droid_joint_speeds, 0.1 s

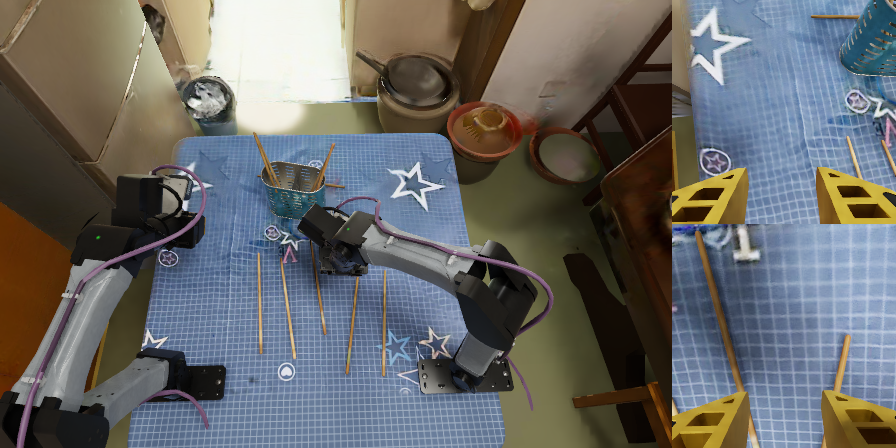R joints 52 99 72 -52 8 54, 234 -44 81, 22 7 -97, -3 -100 -8, 34. L joints -8 62 60 -51 0 0, 284 267 208, 60 -9 -80, -15 -99 0, 33. Camera -110 -19 920, 47 -2 -88, -3 -100 1

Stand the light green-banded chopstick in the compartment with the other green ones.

[-0.10, 0.04, -0.06, -0.03, -0.08, 0.09, 0.63, 0.00, 0.00, 0.00, 0.00, 0.00, 0.00, 0.64]
